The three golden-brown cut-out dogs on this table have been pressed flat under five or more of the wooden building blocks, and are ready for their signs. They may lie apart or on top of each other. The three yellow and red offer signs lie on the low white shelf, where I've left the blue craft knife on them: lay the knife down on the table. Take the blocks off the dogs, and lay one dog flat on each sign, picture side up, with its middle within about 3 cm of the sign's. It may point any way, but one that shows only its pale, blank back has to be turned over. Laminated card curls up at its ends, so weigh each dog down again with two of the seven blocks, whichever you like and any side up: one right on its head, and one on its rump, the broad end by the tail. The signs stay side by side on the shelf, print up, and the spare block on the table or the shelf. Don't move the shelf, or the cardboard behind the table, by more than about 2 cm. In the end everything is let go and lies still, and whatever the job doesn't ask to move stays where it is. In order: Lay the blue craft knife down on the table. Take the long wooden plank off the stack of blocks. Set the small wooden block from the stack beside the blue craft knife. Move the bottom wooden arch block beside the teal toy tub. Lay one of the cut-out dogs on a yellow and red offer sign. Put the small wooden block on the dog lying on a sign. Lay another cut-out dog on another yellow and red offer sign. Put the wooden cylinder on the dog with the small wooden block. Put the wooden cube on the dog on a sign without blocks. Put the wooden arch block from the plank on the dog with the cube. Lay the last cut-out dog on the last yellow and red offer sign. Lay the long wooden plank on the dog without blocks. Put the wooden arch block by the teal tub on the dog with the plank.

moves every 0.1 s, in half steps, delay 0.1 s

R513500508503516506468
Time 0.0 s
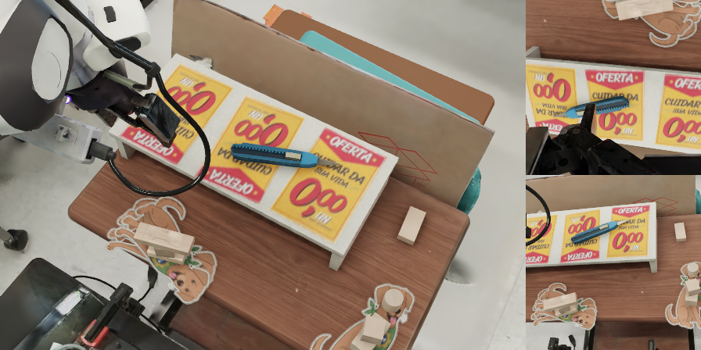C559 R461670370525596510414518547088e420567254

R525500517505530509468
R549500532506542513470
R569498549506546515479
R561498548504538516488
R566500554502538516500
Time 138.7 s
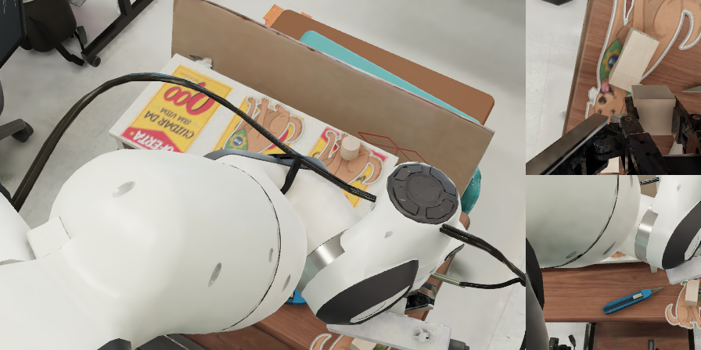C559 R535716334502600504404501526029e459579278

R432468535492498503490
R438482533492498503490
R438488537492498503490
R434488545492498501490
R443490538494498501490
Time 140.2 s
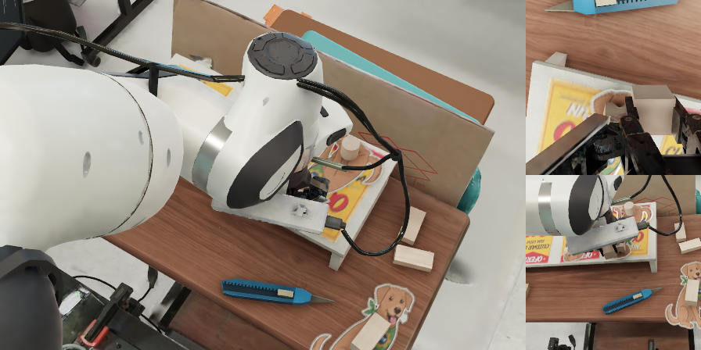C559 R501708367500600504403499526029e447576283

R450490559492500499490
R460494550492498499490
R457502554492498499490
R456508559492498499490
R452512563492500499490
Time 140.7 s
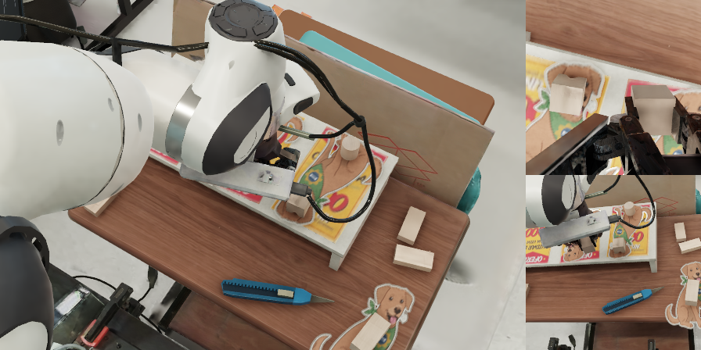C559 R491706377500600504403499526029e445577286

R461512554492500499490
R470524544492498499490
R478534533492498499490
R486540528492498499490
R489540526492498497490
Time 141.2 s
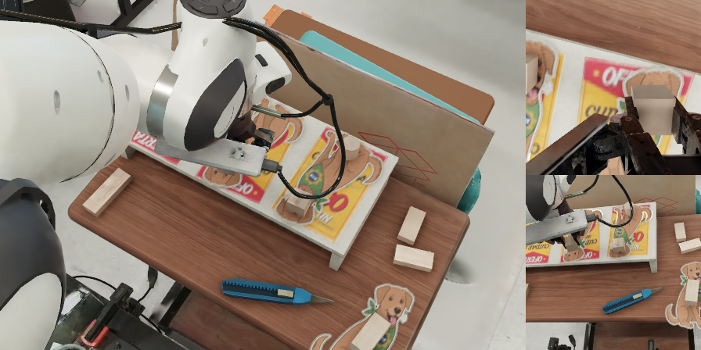C559 R484709384499600504403498526029e445579290

R493536525494498497490
R497526523494498497490
R500524518495498497490
R504522514495498495490
R505524509497498494490
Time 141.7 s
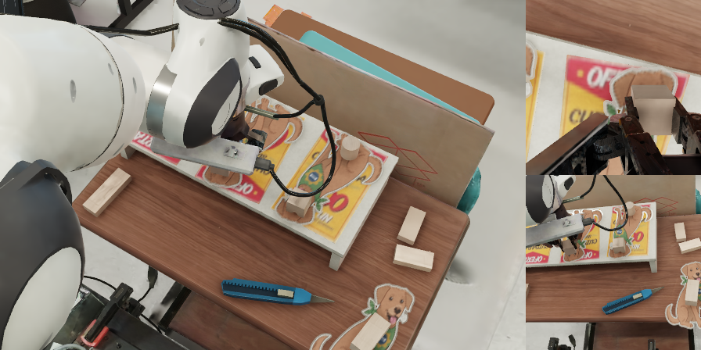C559 R482714386499600502403498526029e446582294

R507526509
R507528509
R507522509
R507518507
R507512507
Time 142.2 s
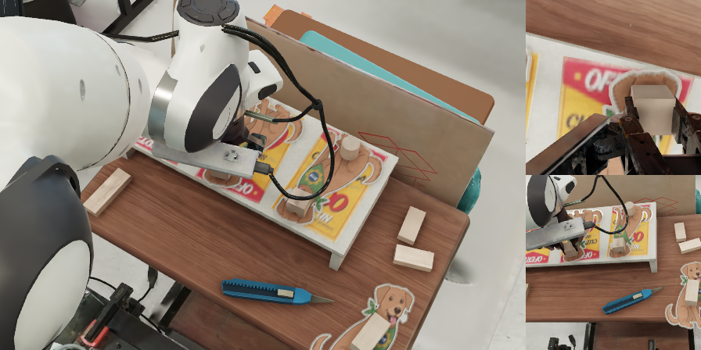C559 R482716386499600502403498526029e447583295

R507508507
R507508507497498496526
R507508507497498496526
R507508507497500496526
R505506505497500496519
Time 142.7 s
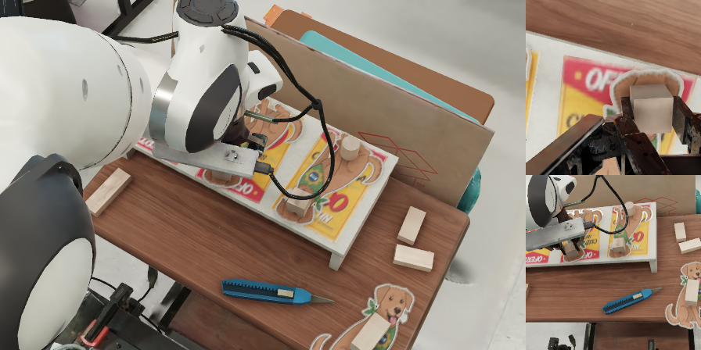C559 R483717387500600502403499525044e447583296

R503504504498500498511
hold
hold
R501498496
R501498496
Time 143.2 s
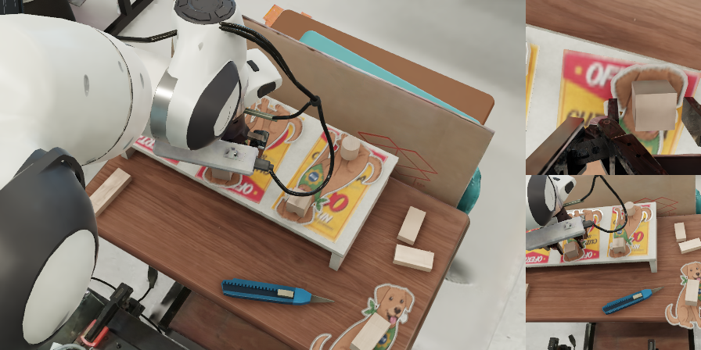C559 R483718388501600501403501525055e447584297

R499498496
R497498496
R497498496
R497498496
R497498496
R497498496
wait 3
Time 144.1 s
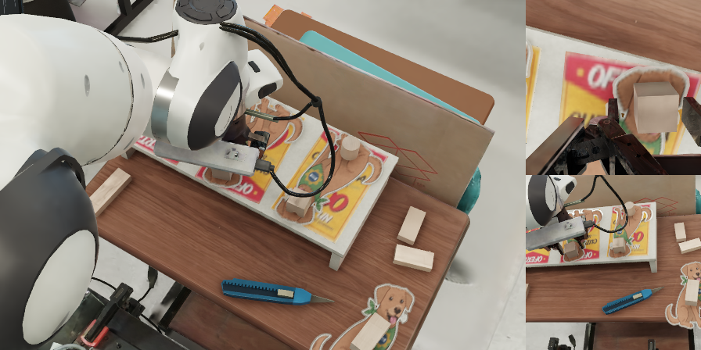C559 R483718387501600500403501526055e447583296

hold
R498470500
R500444498
R510404486
R518372471
R536386451
R547412433
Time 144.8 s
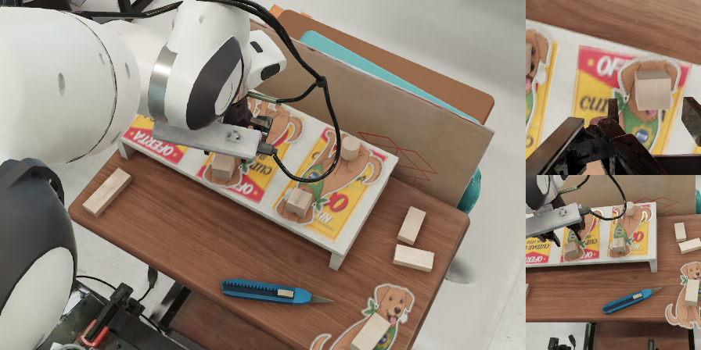C559 R486703386502600500403502526055e445580291

R556444420
R537478434
R535500433503502504500
R535510431503506506500
R542514424503508506500
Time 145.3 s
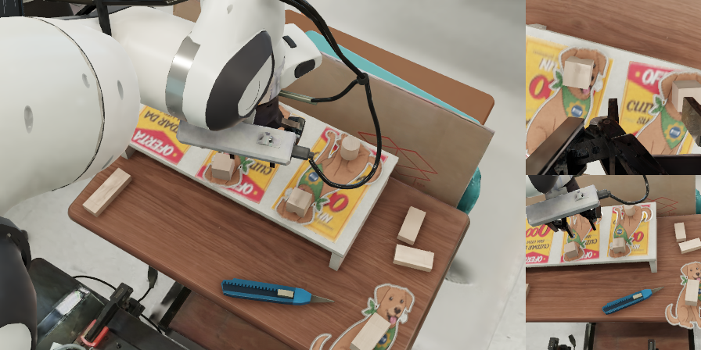C559 R496696375502600499404503528055e444575282

R534510439505506503500
R538510438506508503500
R540510438508510501500
R547512433508512501500
R539512446508510501500
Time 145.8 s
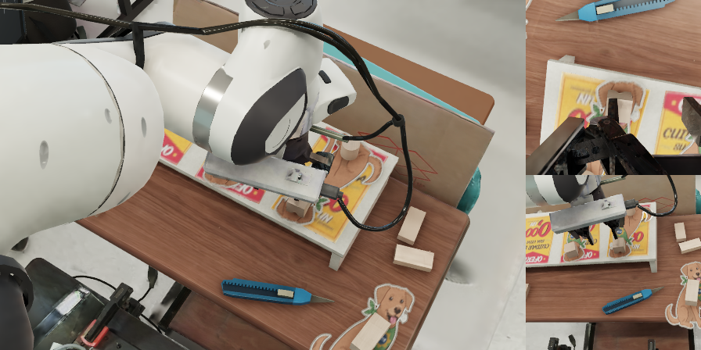C559 R506698362501600497406502534055e445574279

R541512444510510501500
R543514444510512501500
R550514437510512501500
R539512448510510501500
R543512446510510499500
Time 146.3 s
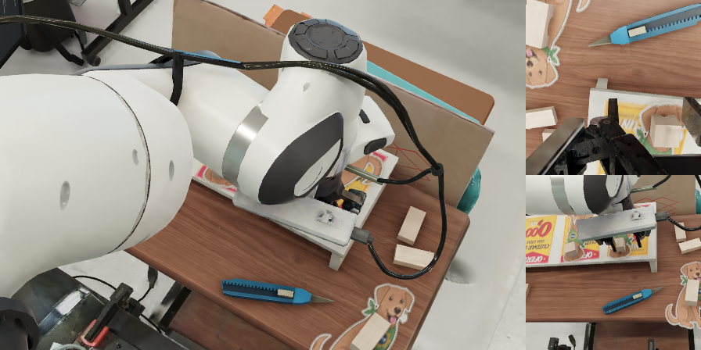C559 R516700350500600497409501542055e447573276

R545512443510512499500
R552514436510512499500
R542512450510510499500
R543516448510510499500
R545520447510512499500
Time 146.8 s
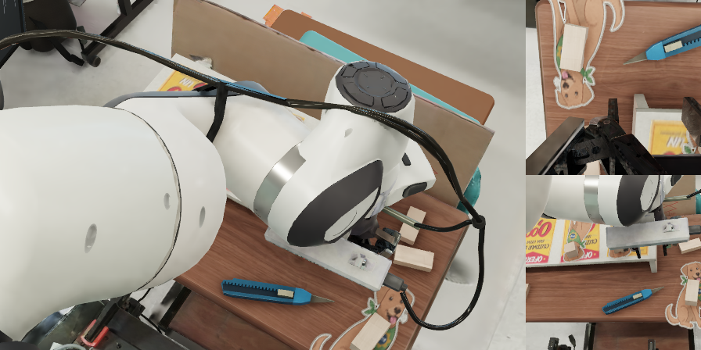C559 R525701340500600497413501549055e449573274

R552526440508512499500
R542524452508510497500
R543544458508510497500
R541562462508512497500
R541574462508512497500
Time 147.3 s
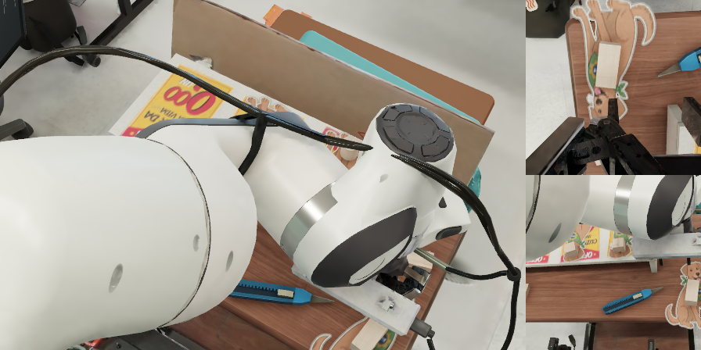C559 R533706329500600498417501556055e452575274

R536566469508510497500
R528566480508508497500
R519562491508508497500
R514558498506506497500
R512552498506506497500
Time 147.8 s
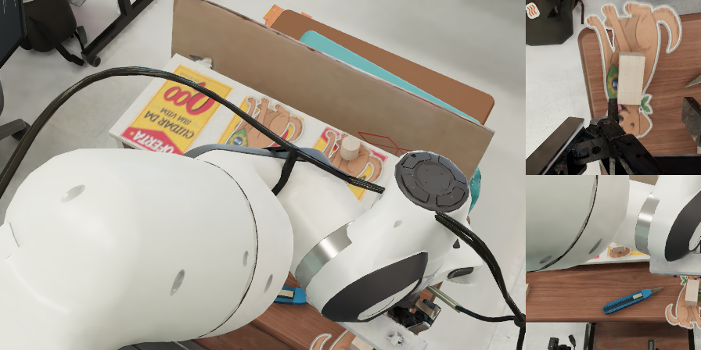C559 R536715325499600498420501560055e457577277

R512546500506506497500
R512538500508506497500
R514534500508506497500
R514532500506506497500
R514530500505506495500
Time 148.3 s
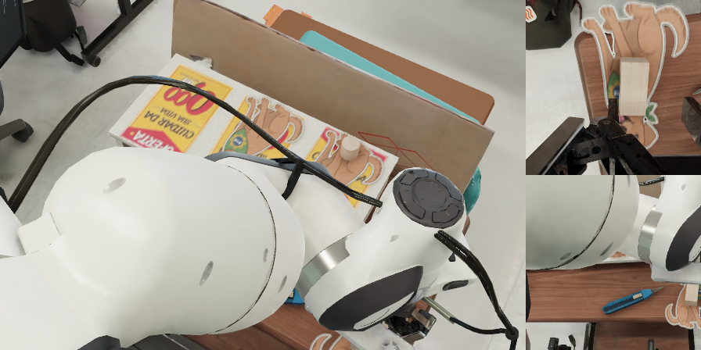C559 R536720325499600498422500562055e460580279

R514530502505504495500
R515526504505504495500
R513520504506504497500
R513516504508504497500
R513512504507504495500
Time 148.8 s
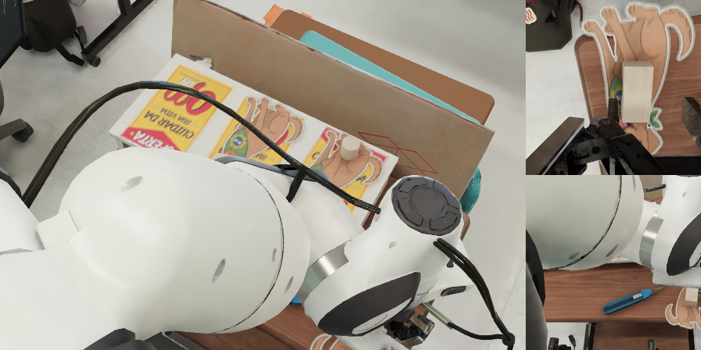C559 R536723324499600498422500563055e461581280

R513510504507504495500
R513510504505502495500
R506510503
R502508502
R500506500
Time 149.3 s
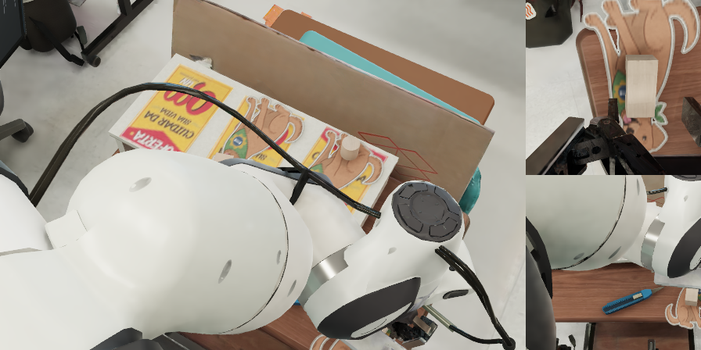C559 R538724325501600500423501564055e462581280

hold
hold
R498498498
R496496499
R496498499
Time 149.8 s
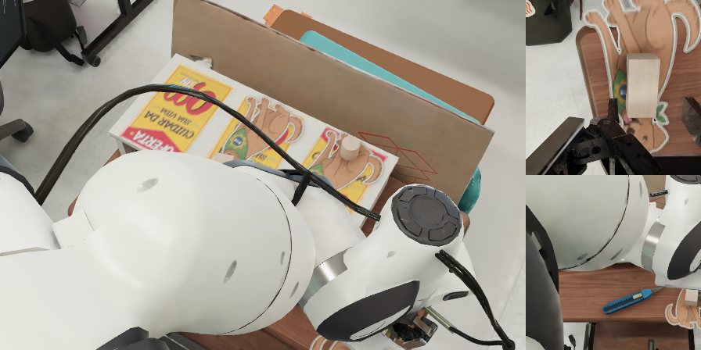C559 R538725325501600500423500564055e463582281

R496496499
R498496498
R498496500
R498496500
R498518500500504500500
R500534500500506500500
R500548500500508500500
R502554500500508500500
R504554501500506500500
R506548503
R508540503
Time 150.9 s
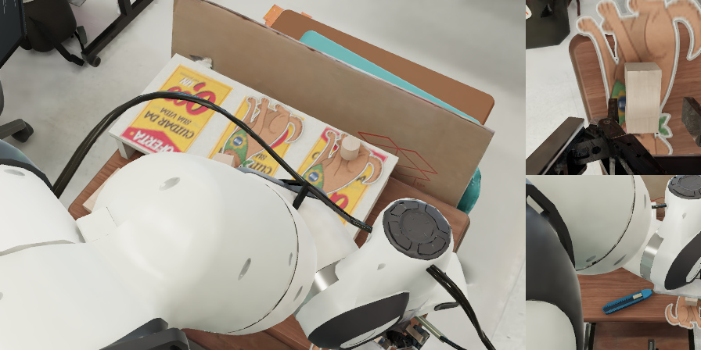C559 R537732324501600501425500566055e465584283

R509534505
R511530505
R511530507
R511528507
R511524507
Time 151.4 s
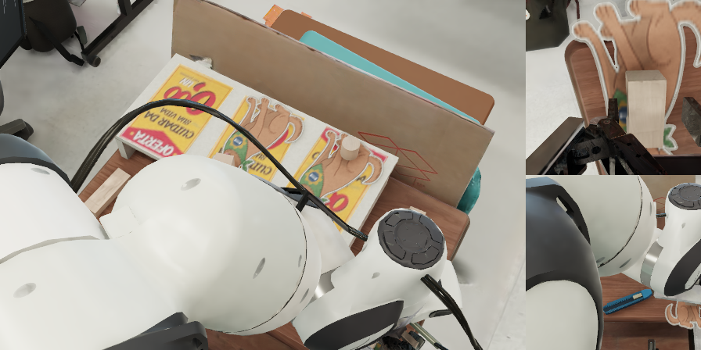C559 R537736324501600501425500566055e467586284

R513518506
R513514508
R513512508
R513512508
R513512508
R513512506498502502460
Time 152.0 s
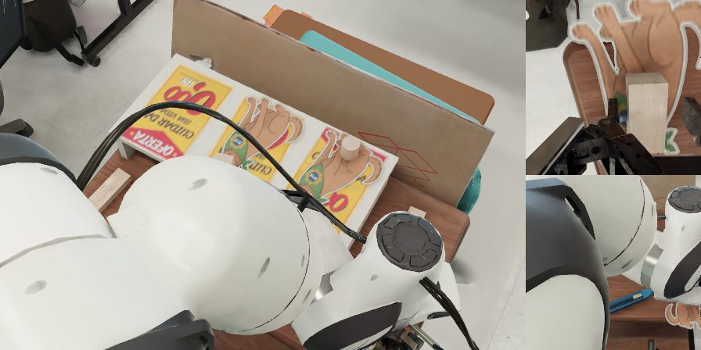C559 R537737324501600501425500566055e467587285

R509510505498502502460
R505506503498502502460
R500502500498502502460
R496498499500502502465
R494496499500502502470
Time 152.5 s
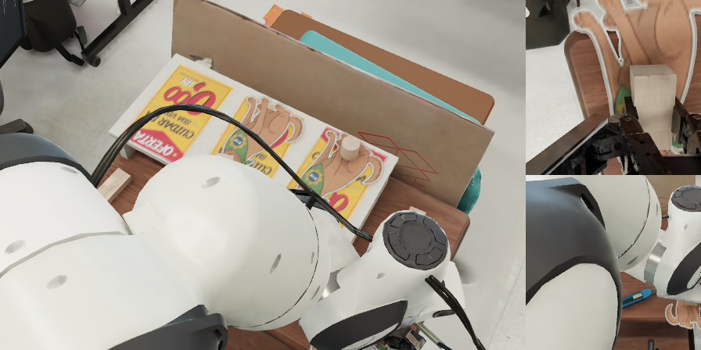C559 R539738325502600501426500567030e469589286

R494496497498500502470
R494496497498500502470
R494496497
R496498499
R496498499
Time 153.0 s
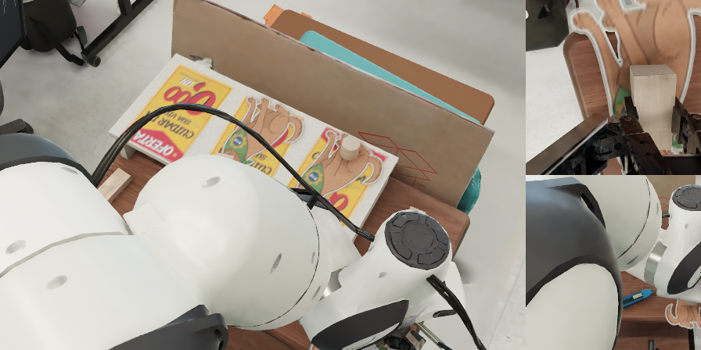C559 R539738325501600501426500567030e469589286

R496498499
R496498499
R496498499
R498498498
R498498498
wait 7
R498474498
R498450498
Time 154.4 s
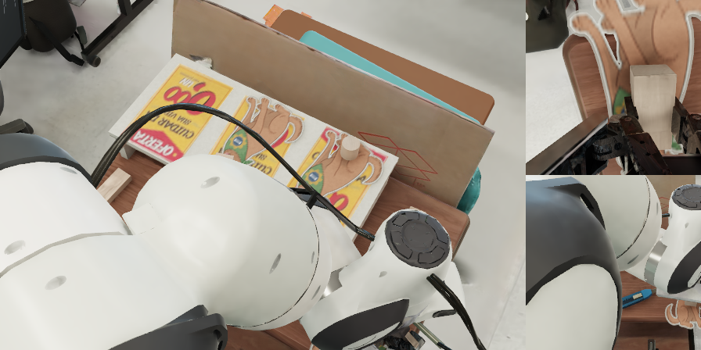C559 R538738325500600500426500567030e467587285

R498404500
R498366500
R490346517
R480340533
R467376555
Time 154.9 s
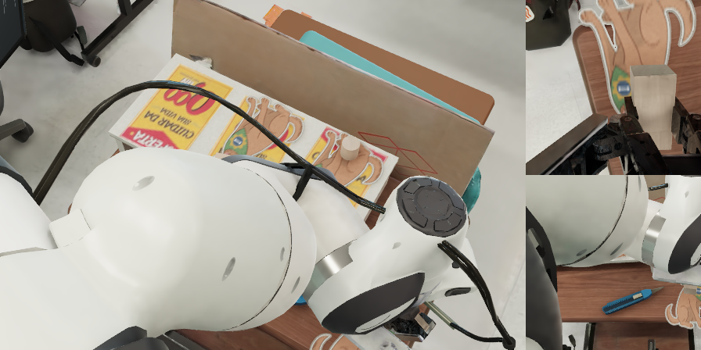C559 R538717328500600500426500567030e460580280

R463416570
R462450578
R476478562
R481492567
R486498577
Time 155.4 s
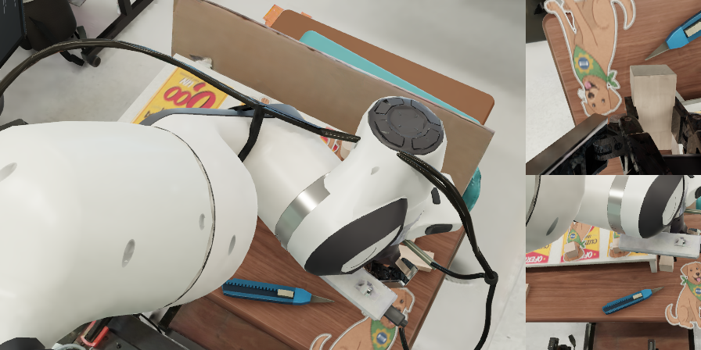C559 R529705339500600501426500567030e451575276

R484500589
R491504580
R491508584
R492512588
R489512596
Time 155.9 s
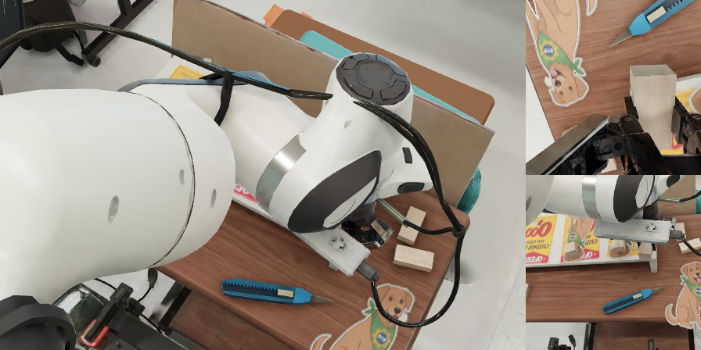C559 R523703352500600501426500567030e451576280

R493512584
R492512588
R490512592
R485512601
R492512588
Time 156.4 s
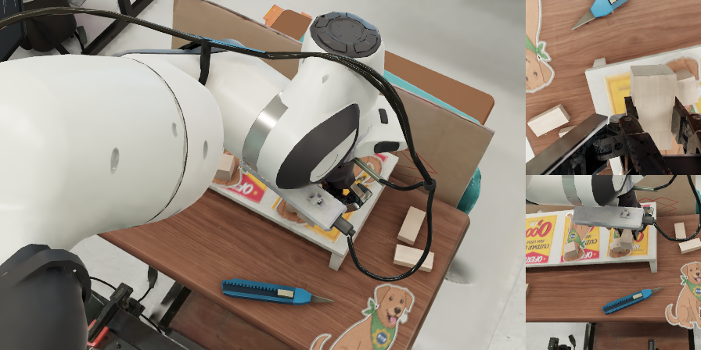C559 R517703366500600501426500567030e451579285

R490514590
R489514594
R486512603
R490514588
R488514592
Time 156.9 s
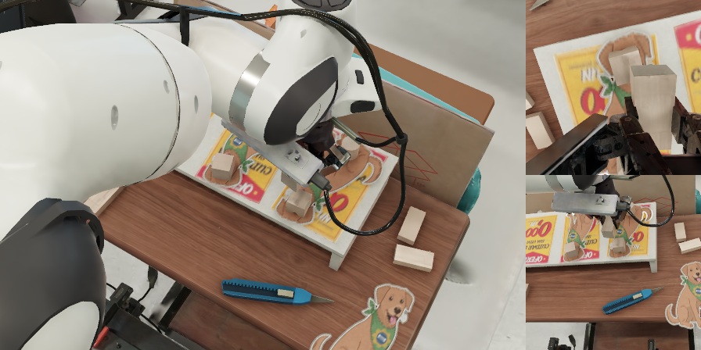C559 R512702380501600501426500567030e451582292

R487516595
R484514605
R488516590
R487522595
R487528597
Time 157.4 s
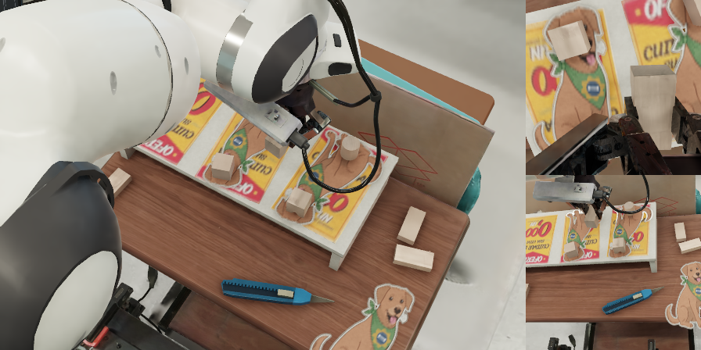C559 R506702393501600501426500567030e451587299

R484530603
R488530590
R493542580
R497550567
R502554558
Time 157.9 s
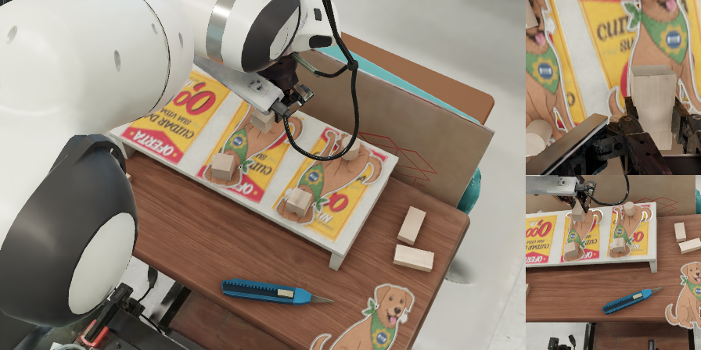C559 R501705405501600501426500567030e451593306

R503552552
R503546548
R504536542
R507534533
R508532527
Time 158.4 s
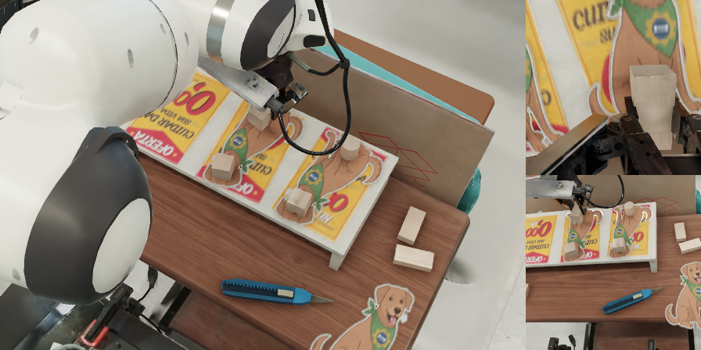C559 R500711410501600500426500567030e452599310

R507534523
R507536521
R507538521
R507532523
R509526525
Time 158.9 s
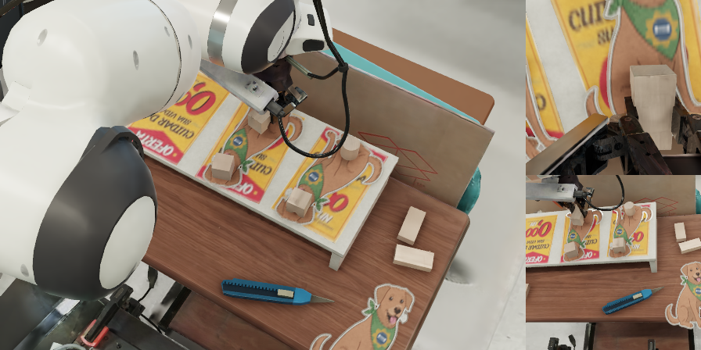C559 R500714410500600499426501567030e453600311

R509522525
R509518525
R509518525
R509518525
R507518521
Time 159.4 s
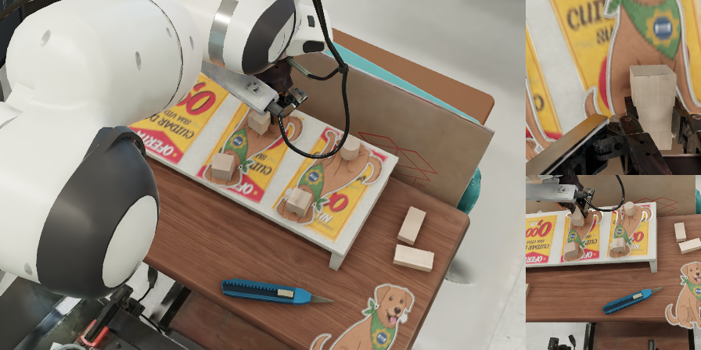C559 R501715411500600499426501567030e453602312

R506516517504500499526
R504510512504500499526
R503502506502500500526
R500496502502500500519
R500494498500500500511
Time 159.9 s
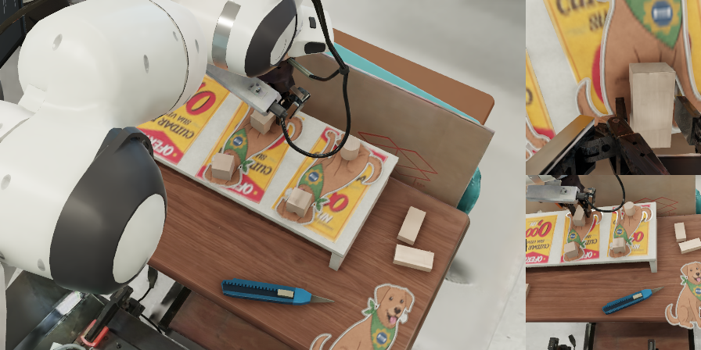C559 R502717413501600500426500567054e454604314

R497496496
R497498494
R497498494
R497498494
R497498494
R497498494
R497498494
R497498494
R497498494
R497498494
R500474488
R503450479
R514446452500500502526
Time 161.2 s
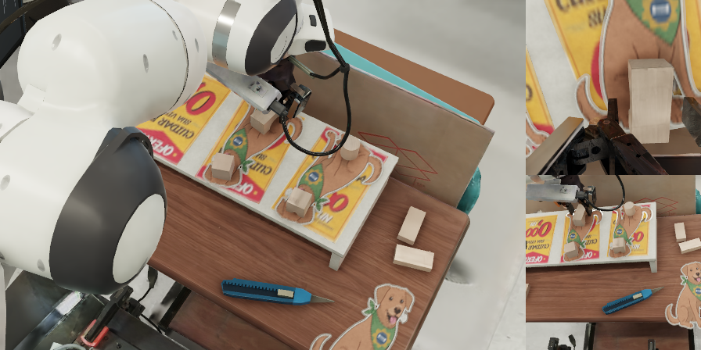C559 R502716414501600501426500567056e454602312

R524450424498500502526
R533462401498500502524
R529478413498498502516
R527488414500498502507
R527496416
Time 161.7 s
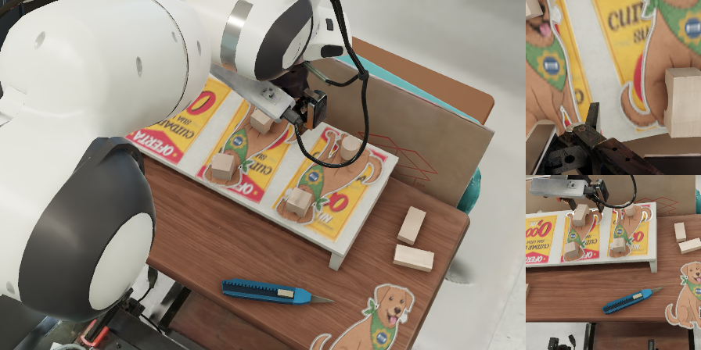C559 R507708401501600499427501569082e454594305

R530500411
R525500428
R526498426
R528496424
R533496415
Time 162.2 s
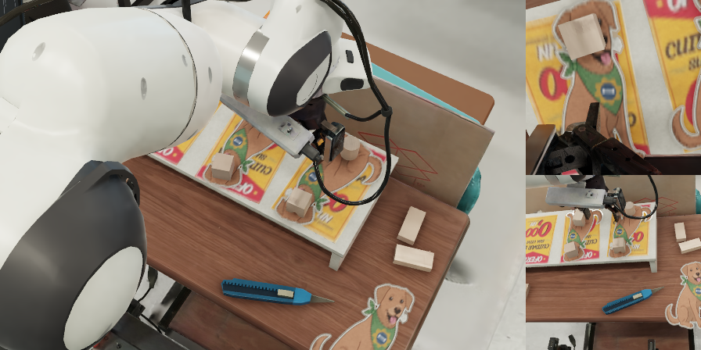C559 R513709385501600498427501569082e454588298

R527496432
R529494429
R528494427
R531496419
R525496434
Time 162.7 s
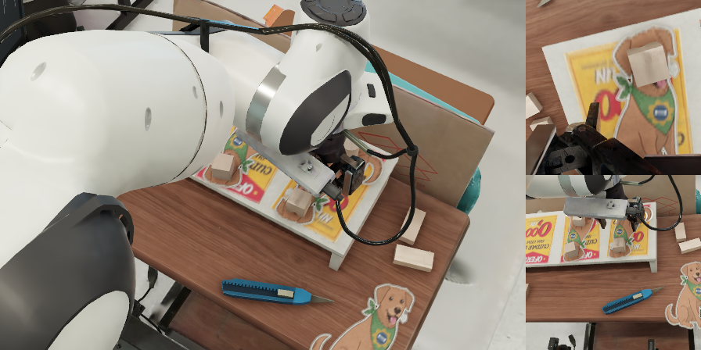C559 R519709371501600498427502568082e454584292

R527496432
R529496429506500499500
R532496421506500499500
R528496438506498499500
R529494433506498501500
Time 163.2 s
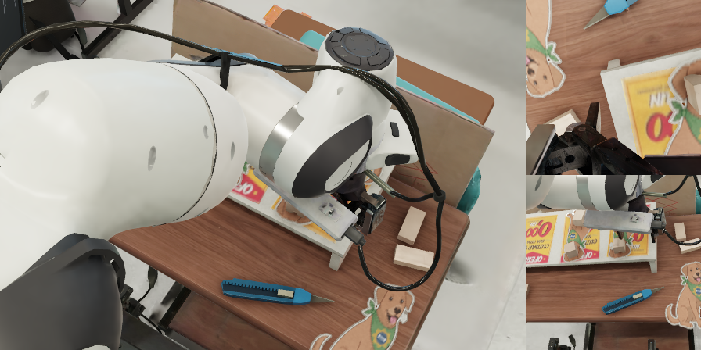C559 R524709358501600498428502569082e455580286

R531494431506498501500
R536494422508498501500
R530496439508498499500
R530498435508498499500
R529502433508498499500
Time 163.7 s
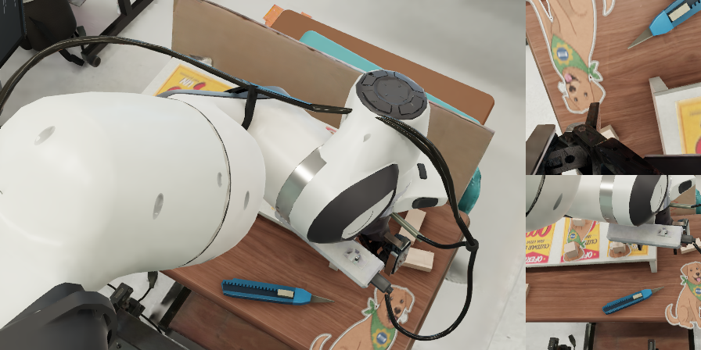C559 R530709344500600498428502569082e455578281

R534506427506498499500
R530504441506500499500
R531520445508500499500
R529538450508498499500
R529550448508498499500
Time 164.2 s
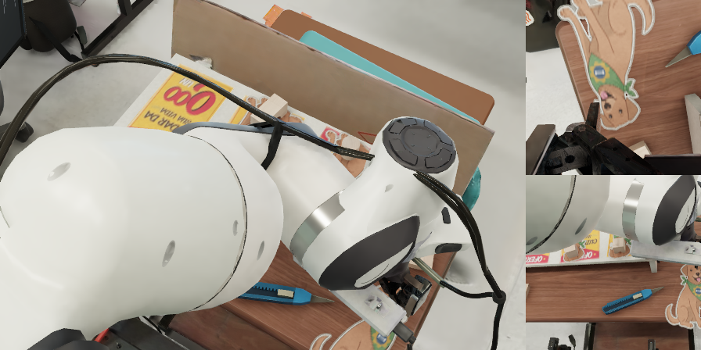C559 R535713330500600498428501569082e456578278

R527546458506498497500
R525552476
R521554493
R518554502
R517552504
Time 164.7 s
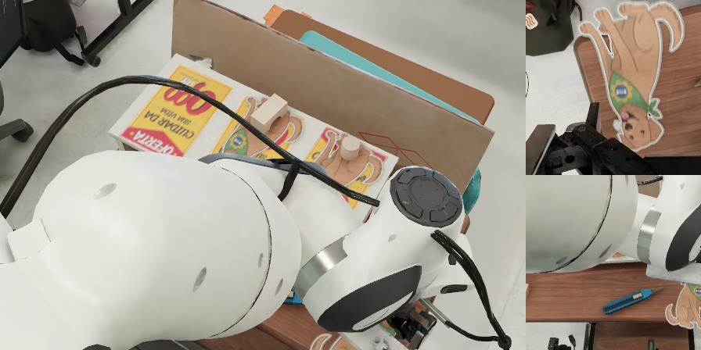C559 R536721325500600499428501569082e459579278

R519544505
R519536505
R519530505
R519528507
R519526507
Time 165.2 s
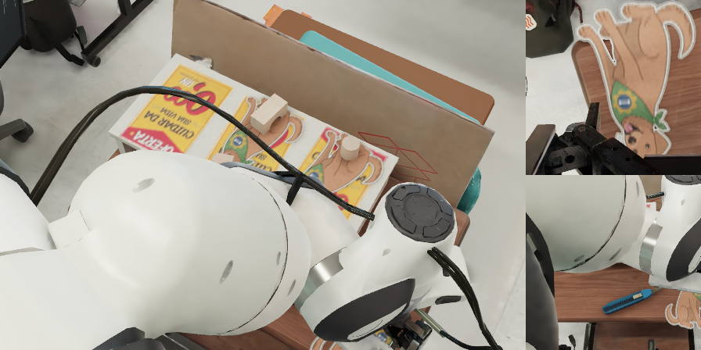C559 R536726324500600498428501569082e462582281

R519528507
R519524507
R519518509
R519512509
R518508512
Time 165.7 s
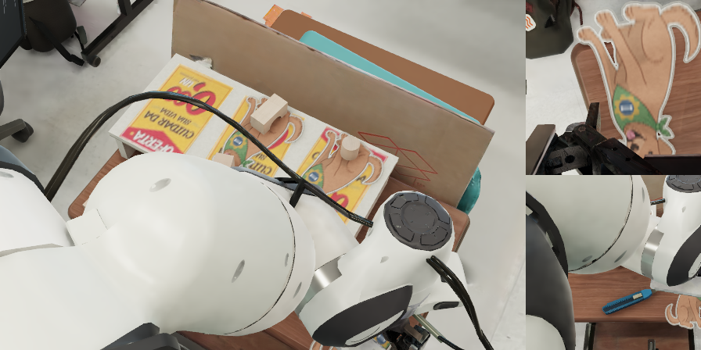C559 R536729323500600498428501569082e463583282

R520506511
R520506511
R517508508
R513506506
R509506505
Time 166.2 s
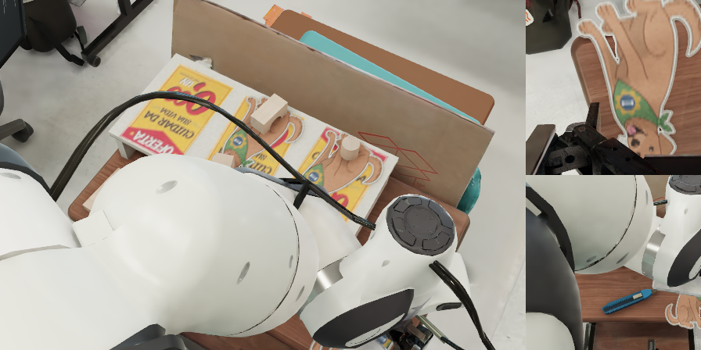C559 R538729324501600501427500569082e464583282

R505502505
hold
hold
hold
hold
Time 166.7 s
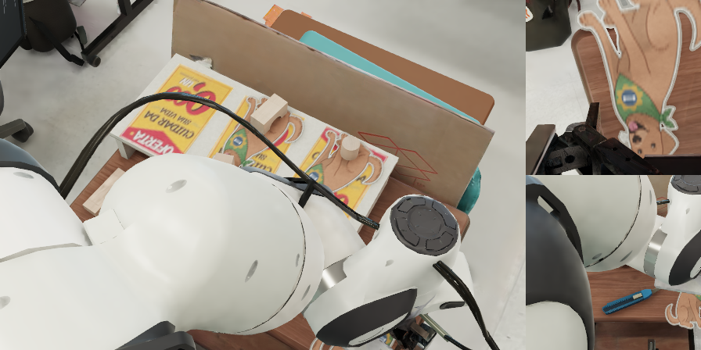C559 R539730325501600501427500569082e466585283

R498498498
R498498498
R498498498
R498498498
R498498498
R498498498
R498520498
R498536498
R498550498
R500554500
R502550500
R504542501
R506532503
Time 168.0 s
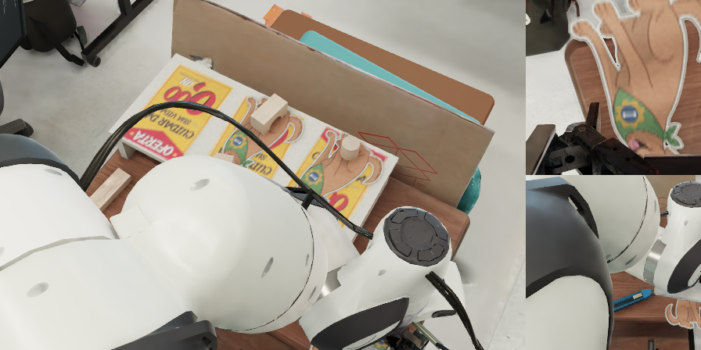C559 R537737324500600500428500569082e468587285

R509528505
R509526507
R509526507
R509524505
R509518505
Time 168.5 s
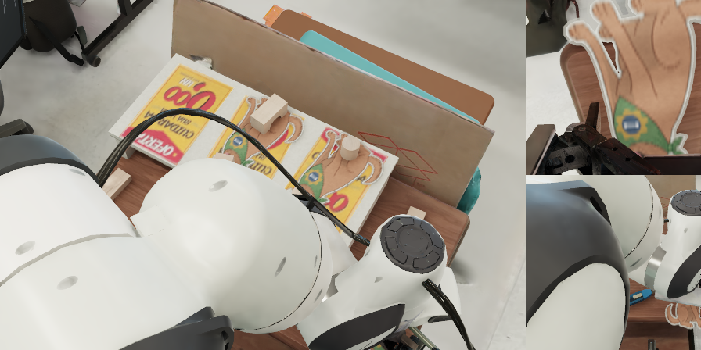C559 R538741324500600500428500569082e470590286

R509514505
R507508505
R507506505
R507506505
R507506505
R505506503
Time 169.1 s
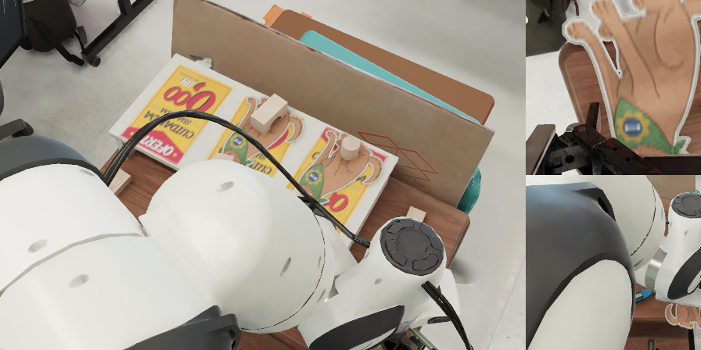C559 R538742325501600500428500569082e471591287

R504506501
R502504502500500500469
R500502502500500500469
R500500502500500500471
R496500501500500502480
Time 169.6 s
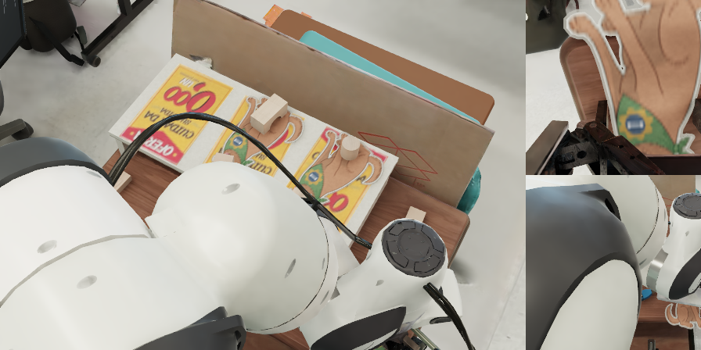C559 R540742325502600501428500569065e471591287

R492498499498500502486
R492498499498500502486
R492498499498500502486
R492498499
R492498499
R492498499
R492498499
R492498499
R492498499
R492498499
R492498499
R492482499
R494466497
R497424496
